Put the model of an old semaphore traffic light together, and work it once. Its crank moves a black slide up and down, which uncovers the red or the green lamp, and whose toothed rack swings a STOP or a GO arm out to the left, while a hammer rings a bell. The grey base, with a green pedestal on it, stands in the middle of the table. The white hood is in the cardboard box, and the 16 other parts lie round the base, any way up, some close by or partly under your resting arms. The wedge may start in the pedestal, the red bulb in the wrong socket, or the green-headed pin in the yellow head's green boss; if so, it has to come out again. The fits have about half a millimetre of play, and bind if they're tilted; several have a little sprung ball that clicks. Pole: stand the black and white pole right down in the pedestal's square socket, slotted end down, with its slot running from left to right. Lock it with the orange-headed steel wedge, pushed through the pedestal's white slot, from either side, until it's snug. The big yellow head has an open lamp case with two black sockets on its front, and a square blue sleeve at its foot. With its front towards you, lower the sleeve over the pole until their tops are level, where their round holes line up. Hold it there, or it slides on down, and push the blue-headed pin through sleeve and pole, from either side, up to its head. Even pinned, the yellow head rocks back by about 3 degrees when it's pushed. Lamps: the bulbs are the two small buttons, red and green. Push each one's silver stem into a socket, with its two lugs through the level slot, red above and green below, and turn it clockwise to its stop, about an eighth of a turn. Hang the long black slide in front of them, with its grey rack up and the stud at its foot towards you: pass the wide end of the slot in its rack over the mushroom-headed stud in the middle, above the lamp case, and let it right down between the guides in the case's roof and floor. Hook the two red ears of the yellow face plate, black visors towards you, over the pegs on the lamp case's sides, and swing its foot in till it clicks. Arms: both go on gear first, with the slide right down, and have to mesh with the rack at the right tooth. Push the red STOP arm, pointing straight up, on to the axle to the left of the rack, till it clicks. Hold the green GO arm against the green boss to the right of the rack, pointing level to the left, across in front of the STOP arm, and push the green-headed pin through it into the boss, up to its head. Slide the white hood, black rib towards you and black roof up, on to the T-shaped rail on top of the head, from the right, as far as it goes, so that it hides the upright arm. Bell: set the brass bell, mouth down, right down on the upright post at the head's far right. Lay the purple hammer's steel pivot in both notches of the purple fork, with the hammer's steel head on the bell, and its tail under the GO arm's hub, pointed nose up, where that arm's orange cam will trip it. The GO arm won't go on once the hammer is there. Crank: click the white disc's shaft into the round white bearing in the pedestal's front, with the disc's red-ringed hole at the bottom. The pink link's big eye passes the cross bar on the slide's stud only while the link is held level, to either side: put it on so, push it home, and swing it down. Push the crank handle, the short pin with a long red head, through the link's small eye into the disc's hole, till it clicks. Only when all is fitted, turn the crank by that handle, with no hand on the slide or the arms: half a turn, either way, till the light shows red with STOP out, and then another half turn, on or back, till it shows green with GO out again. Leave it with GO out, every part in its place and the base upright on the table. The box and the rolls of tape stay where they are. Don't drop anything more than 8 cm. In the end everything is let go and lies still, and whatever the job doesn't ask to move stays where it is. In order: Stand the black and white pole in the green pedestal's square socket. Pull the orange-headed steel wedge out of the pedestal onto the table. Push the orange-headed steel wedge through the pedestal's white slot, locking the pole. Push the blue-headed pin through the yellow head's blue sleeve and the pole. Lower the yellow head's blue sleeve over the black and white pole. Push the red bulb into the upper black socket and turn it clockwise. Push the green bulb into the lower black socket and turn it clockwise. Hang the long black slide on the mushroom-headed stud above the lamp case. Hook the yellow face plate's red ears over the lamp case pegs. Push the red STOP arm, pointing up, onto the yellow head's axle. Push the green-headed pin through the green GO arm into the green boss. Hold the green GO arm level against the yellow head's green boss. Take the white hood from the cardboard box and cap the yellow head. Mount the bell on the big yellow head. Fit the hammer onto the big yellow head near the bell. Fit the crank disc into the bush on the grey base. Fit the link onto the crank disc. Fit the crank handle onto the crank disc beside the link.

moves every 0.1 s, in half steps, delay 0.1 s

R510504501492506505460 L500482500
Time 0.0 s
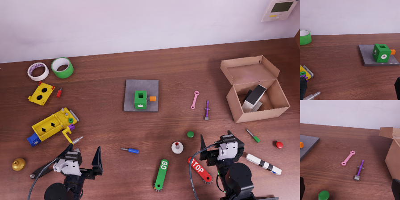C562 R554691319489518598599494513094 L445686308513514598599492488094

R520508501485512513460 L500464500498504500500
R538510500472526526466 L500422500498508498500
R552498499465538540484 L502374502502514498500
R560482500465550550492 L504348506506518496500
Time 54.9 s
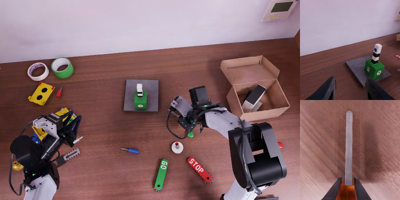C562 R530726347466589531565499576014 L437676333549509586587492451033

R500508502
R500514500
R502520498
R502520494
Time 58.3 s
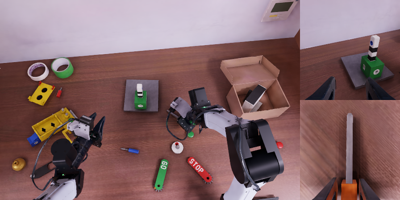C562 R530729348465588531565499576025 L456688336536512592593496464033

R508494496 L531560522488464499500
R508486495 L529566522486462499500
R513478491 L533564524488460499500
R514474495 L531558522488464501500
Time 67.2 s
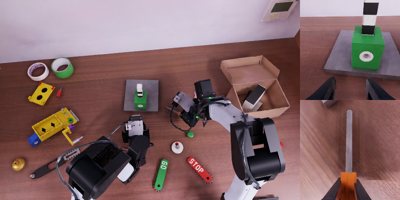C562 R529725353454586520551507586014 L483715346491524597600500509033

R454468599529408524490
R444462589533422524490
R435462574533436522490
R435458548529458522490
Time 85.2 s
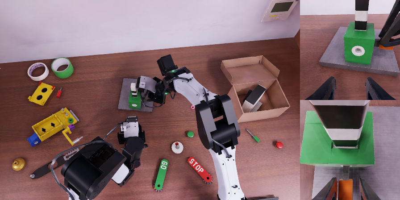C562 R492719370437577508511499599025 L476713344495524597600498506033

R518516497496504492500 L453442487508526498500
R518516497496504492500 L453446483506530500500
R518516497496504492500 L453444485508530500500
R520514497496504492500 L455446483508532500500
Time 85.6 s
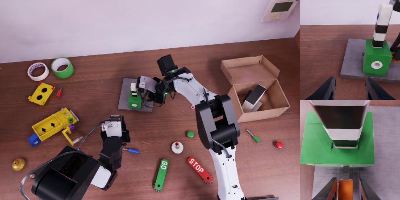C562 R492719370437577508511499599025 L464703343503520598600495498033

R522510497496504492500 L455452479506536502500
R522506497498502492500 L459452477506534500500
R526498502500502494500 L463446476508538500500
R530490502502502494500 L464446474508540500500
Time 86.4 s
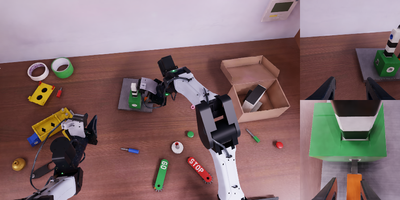C562 R494719368439579504511504599025 L444692338524519595597490477033

R539452490510502501507 L469420482520540501500
R536458474512500505507 L463424480516540503500
R534470462508500504500 L469428480516536503500
R528492442504502508500 L483434481518532505500
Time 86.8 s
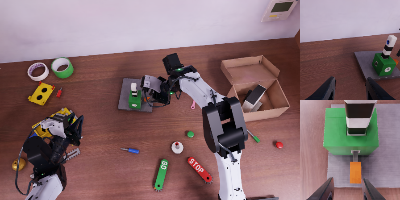C562 R498712365437577508512500599032 L433684336537515592593488464033

R521508425501502510500 L493448484516528505500
R518516407497502512500 L491456485514524505500
R512514403495504514500 L493466490510516505500
R512514401495506514500 L496478494508512504500
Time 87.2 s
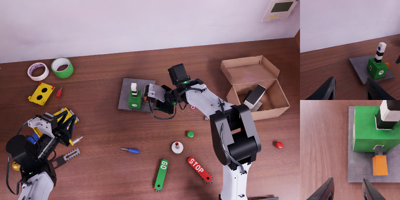C562 R499713355430571511512496599032 L431678334547510588588489455033

R508516396495506514500 L500486496506508504500
R505518394493504514500 L496486498506504506500
R505520392493504514500 L494486500506502506500
R507522394493506516500 L492484502506502506500
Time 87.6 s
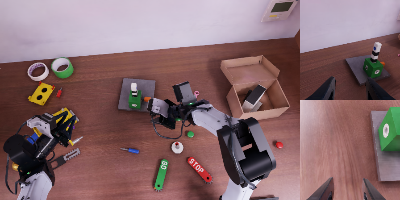C562 R499714341424563514514495599032 L431678333549510587587489452033

R509524392491506513500 L494486502506502504500
R511526392489506513500 L498492500
R510526398489506511500
R511524425488506507500
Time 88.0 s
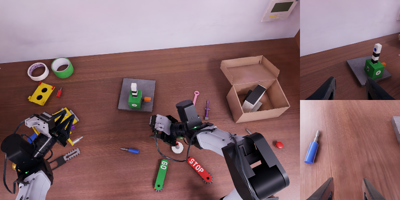C562 R498715326417554516515495599032 L431676333550509586587492451033

R506526436488506505500
R501526446492506504500
R502530442492506504500
R505530450492508502500
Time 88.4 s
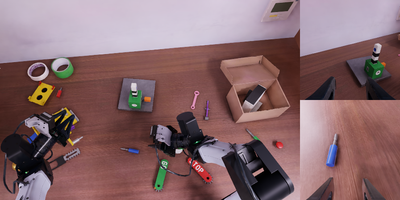C562 R496716318414549515515496599032 L431676333550509586587492451033

R509530458492508498500
R512528469492508496500
R511528479494508494500
R507530484494508494500
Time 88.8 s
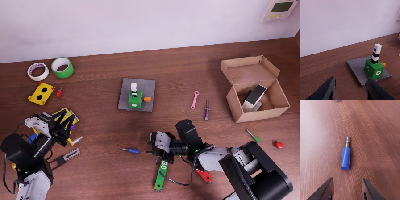C562 R495717314412546514515498599032 L431676333550509586587492451033

R505534486495508492500
R505542484493510492500
R509548485493510490500
R515546485491510487500
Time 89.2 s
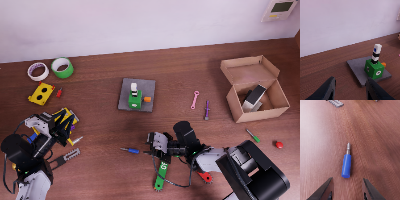C562 R492716314411544515515497599032 L431676333550509586587492451033

R521542487491510487500
R521538489493508490500
R521538487493508490500
R521538487493508490500
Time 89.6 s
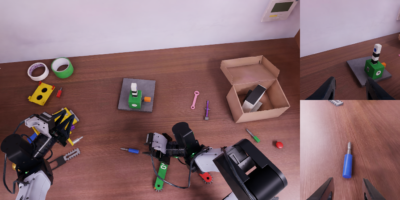C562 R492717314412545515516498599032 L431676333550509586587492451033

R517528491495506492500
R510514497498504494500
R504506500
R502504498
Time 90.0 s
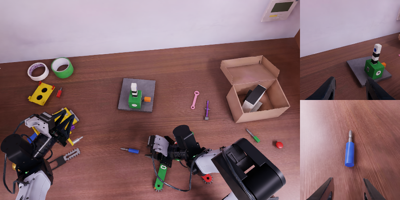C562 R494721313414549517520500598032 L431676333550509586587492451033

hold
hold
hold
hold
hold
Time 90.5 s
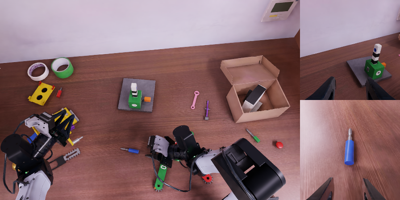C562 R494722312415549517520500598032 L431676333550509586587492451033

hold
R486506501
R472512504502502502500
R463518508
R463520514498508500500
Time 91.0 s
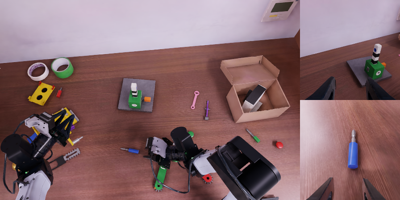C562 R491724311414549516518499598032 L431676333550509586587492451033

R475508518498508500500
R480494525502508502500
R486486527504506504500
R487486523504504504500
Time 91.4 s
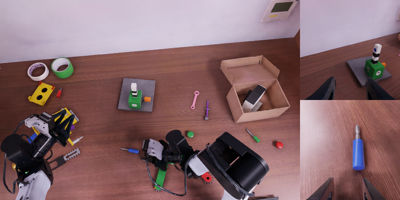C562 R490727310416551517520501598032 L431676333550509586587492451033

R487486521504502504500
R481490521504502504500
R479496519
R477506513
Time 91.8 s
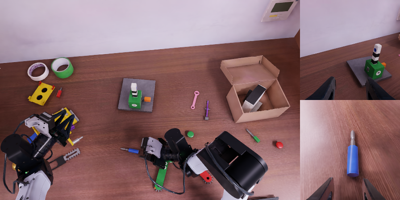C562 R487726313415549518521500598032 L431676333550509586587492451033

R479508509
R479506509
R481504509
R481504509
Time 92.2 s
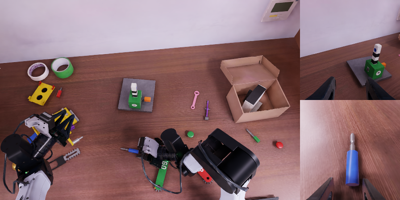C562 R484728313415550518520500598032 L431676333550509586587492451033

R481504509
R485504509
R492502507
R496502506
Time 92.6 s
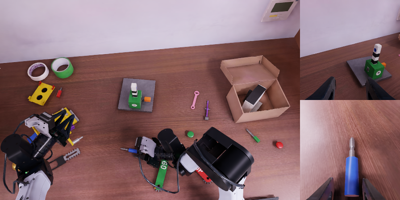C562 R482728314415549518521500598032 L431676333550509586587492451033

R498502504
R498502504
R498502504
R498502504
hold
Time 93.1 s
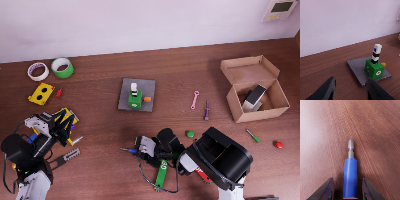C562 R482728314415549518521500598032 L431676333550509586587492451033

hold
hold
hold
R500502498500500500468
R500502498500500500468
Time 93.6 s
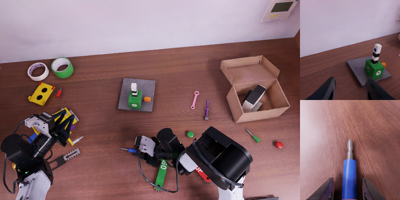C562 R482728314415549518521500598013 L431676333550509586587492451033

R502502498500500500488
R502502498500500500488
R502502498500500500488
hold
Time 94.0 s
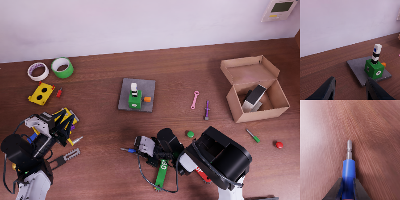C562 R482728315414548518521500598013 L431676333550509586587492451033

hold
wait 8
R502496498 L494506502492500505540
R502490498 L486510503485502513540
R502474498 L471506510478506533528
